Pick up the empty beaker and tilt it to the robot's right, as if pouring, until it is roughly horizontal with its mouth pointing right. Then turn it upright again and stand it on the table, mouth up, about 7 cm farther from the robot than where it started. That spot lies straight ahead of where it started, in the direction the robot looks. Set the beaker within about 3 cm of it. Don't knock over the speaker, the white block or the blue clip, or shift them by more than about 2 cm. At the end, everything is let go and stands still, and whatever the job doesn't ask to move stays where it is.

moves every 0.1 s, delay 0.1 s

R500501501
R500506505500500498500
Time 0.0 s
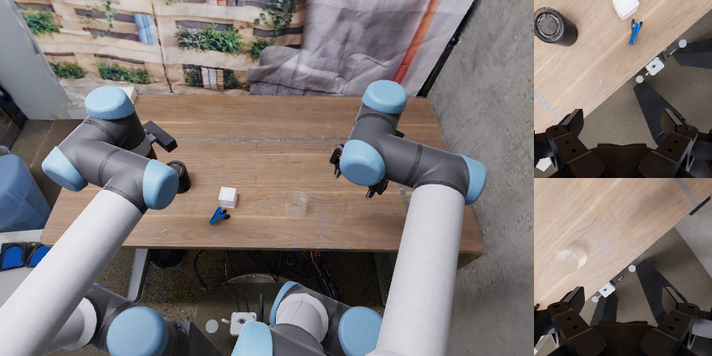C556 R555680361501600501574499433085 L429682359502600500574499433085

R500512511500499496500
R500520516501498493500
R498526520501498492500
R495532524502498490500
R491536527503498489500
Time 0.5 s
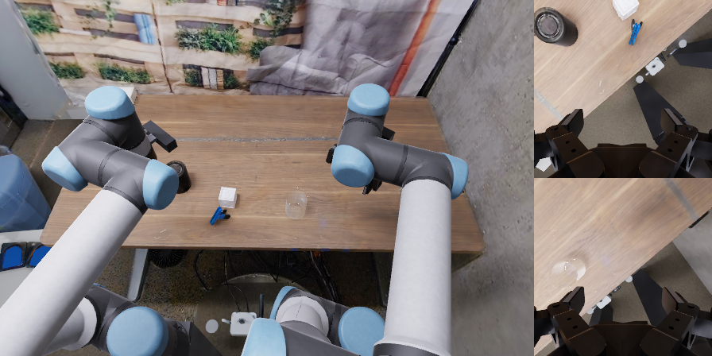C556 R555688369512599503575493434085 L429682359502600500574499433085

R487540528505497487500
R482542527506498487500
R477543525507498486500
R472543521509498487500
R468542517511497487500
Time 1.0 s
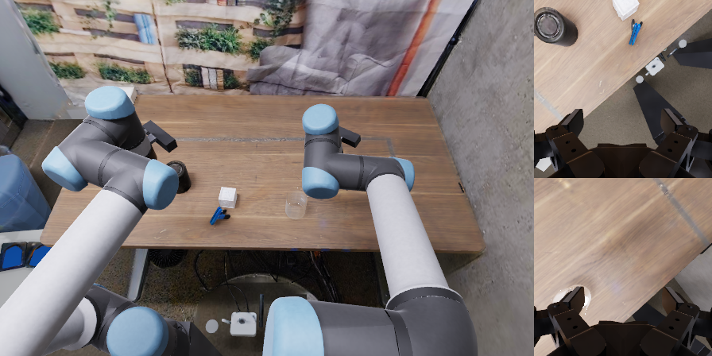C556 R547705382532593515575484436085 L429682359502600500574499433085

R465540511512498488500
R463538506513498489500
R463535499514498491500
R464531494515497492500
R466526489515498494500
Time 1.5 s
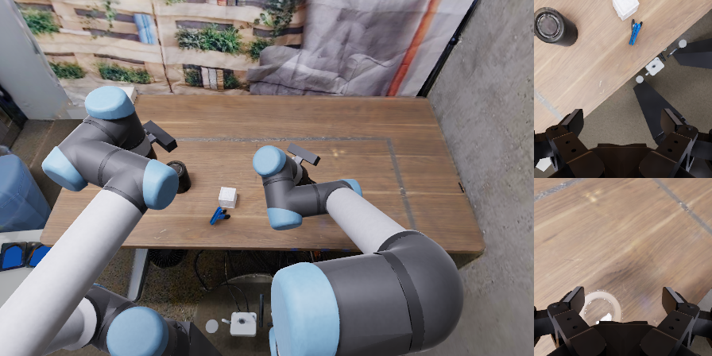C556 R532719386545582534575486435085 L429682359502600500574499433085

R468522485514498495500
R472519482513498496500
R476516481512498497500
R481512481511499498500
R485509483509499499500
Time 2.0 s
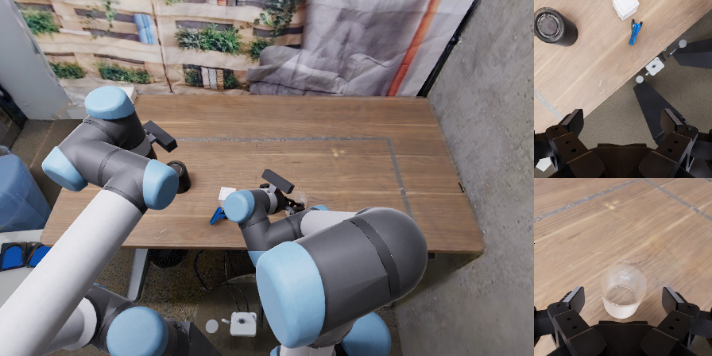C556 R519727380549569553576495435085 L429682359502600500574499433085

R490507486507499499500
R495506491504499499500
R499504495
R500503497
R501502497
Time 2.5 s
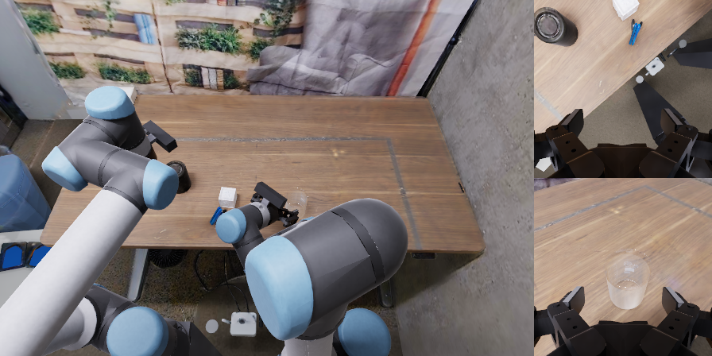C556 R515729377549564559577501436085 L429682359502600500574499433085

R501502497
R501501498
hold
hold
R504504502
R508507505
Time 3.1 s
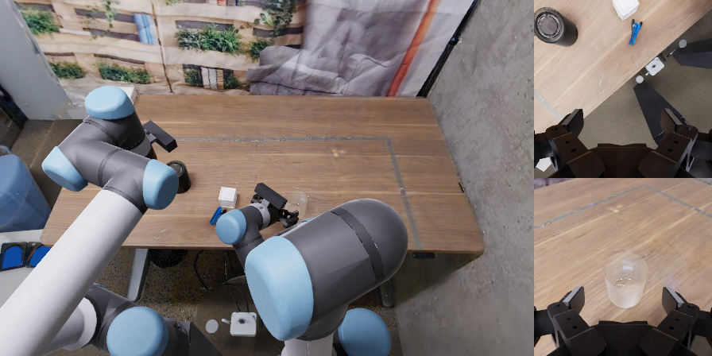C556 R515729376549564559577500436085 L429682359502600500574499433085

R510510508
R509510509
R509511509
R509511509
R509511509
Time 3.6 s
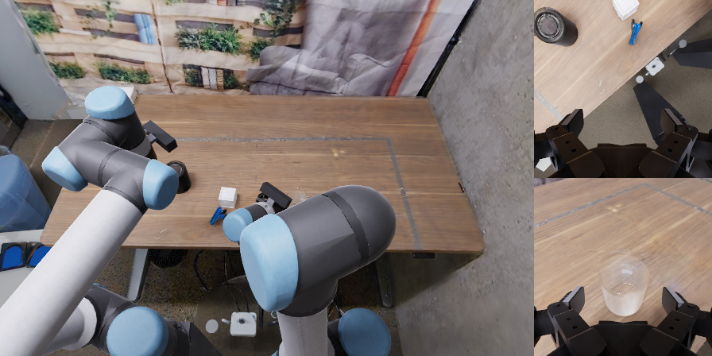C556 R519733380549564559577500436085 L429682359502600500574499433085

R508511510
R508510510
R508510511
R508510511
R508510511
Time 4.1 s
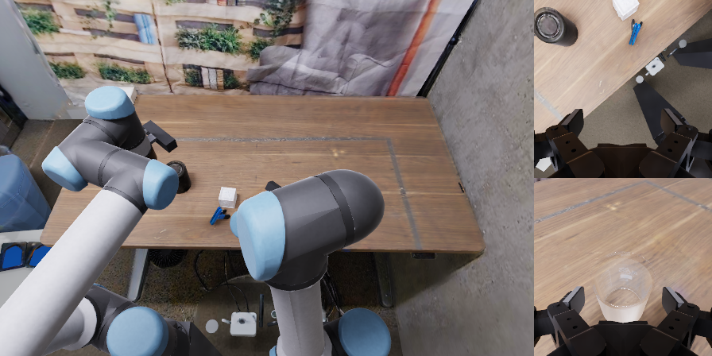C556 R523738384549564559577500436085 L429682359502600500574499433085

R508509510
R507508510
R505506508
R503505506
R502503504
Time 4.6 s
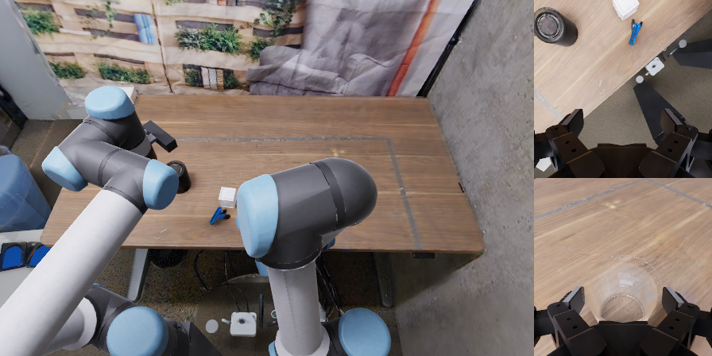C556 R526741387550564559577500436085 L429682359502600500574499433085

R501502503
R500500503
R500500502
R500500502500500501460
R501500501500500500460
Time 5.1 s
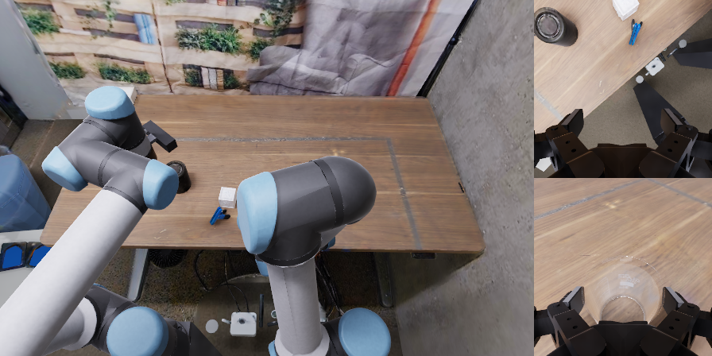C556 R526742388549564559577500436084 L429682359502600500574499433085

R501500501500500500460
R501500501500500500460
R500500501500500500460
R500500501500500500460
R500494500500500500460
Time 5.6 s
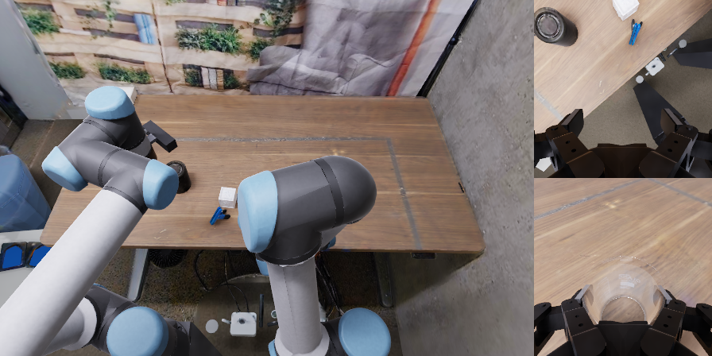C556 R526742388549564559577500436066 L429682359502600500574499433085

R500489500
R500480501
R500475502
R500474503
R500477504
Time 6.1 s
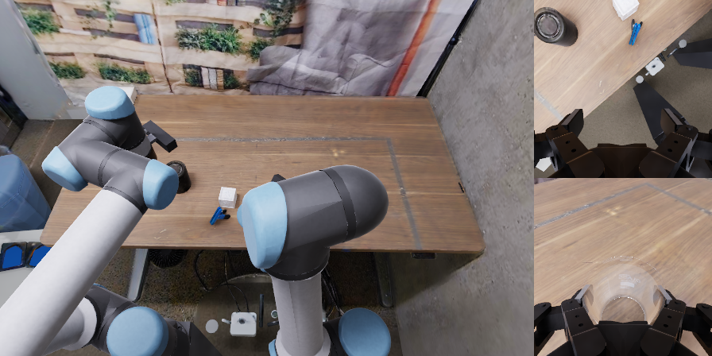C556 R526735389549564559577500436066 L429682359502600500574499433085

R500487503
R500493502
hold
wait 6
R500499501500500503490
R500498501500500506490
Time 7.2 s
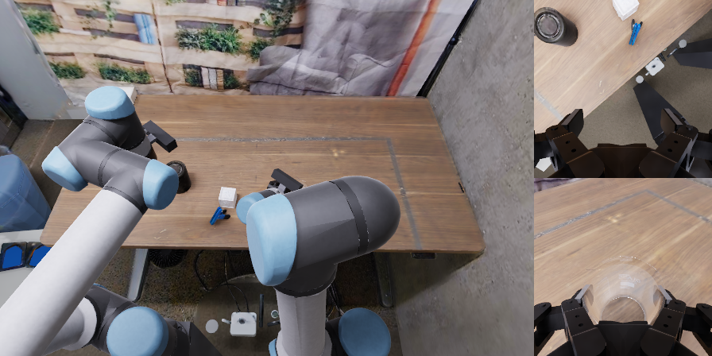C556 R526731389549564559577501436066 L429682359502600500574499433085

R500496502500500512490
R499495501499500515490
R499494501499500519490
R499494501499500521490
R499494501500501522490
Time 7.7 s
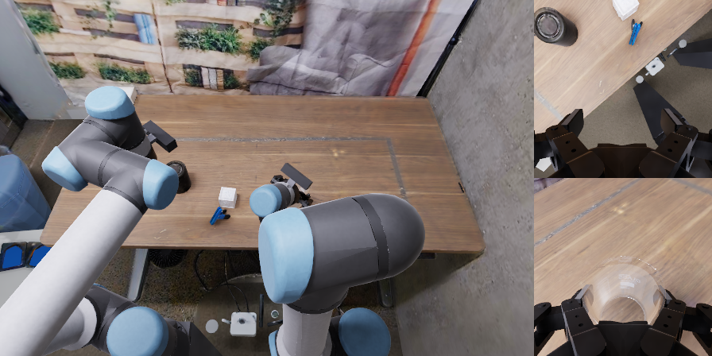C556 R526728391534573559575517436066 L429682359502600500574499433085

R499495501499501522490
R499495501499500522490
R499495501499500522490
R498495501500500522490
R498495501499500521490
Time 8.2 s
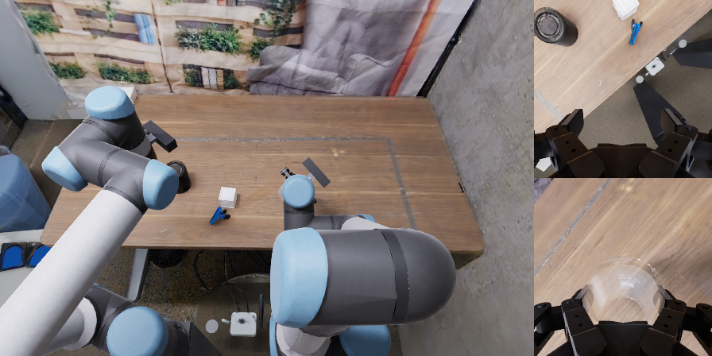C556 R525725392507581559565541436066 L429682359502600500574499433085

R499495501499500521490
R499495501499500522490
R498496500499500522490
R498495500499500522490
R498495500499500522490
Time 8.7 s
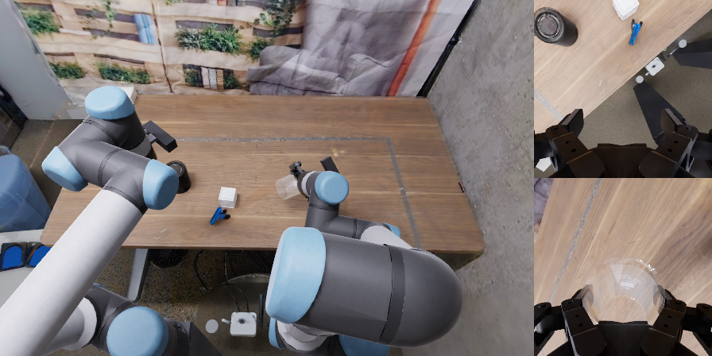C556 R525722393479578559547561436066 L429682359502600500574499433085

R498495501500500522490
R498496501499500522490
R498497500499500522490
R498497500499500522490
R498498500499500522490
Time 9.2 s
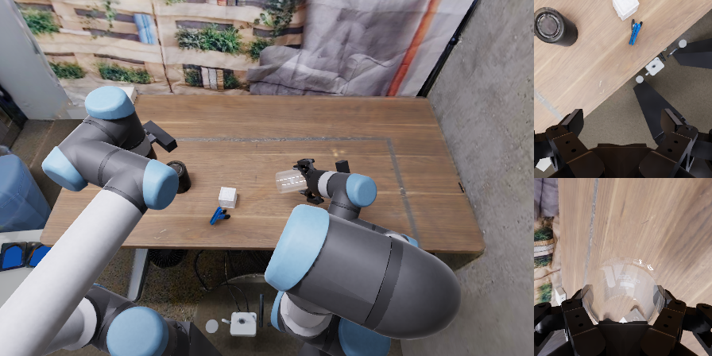C556 R524719394451564559521574436066 L429682359502600500574499433085

R498498500499500520490
R499499499499500518490
R498500499499500513490
R499501499499500510490
R498502499499500506490
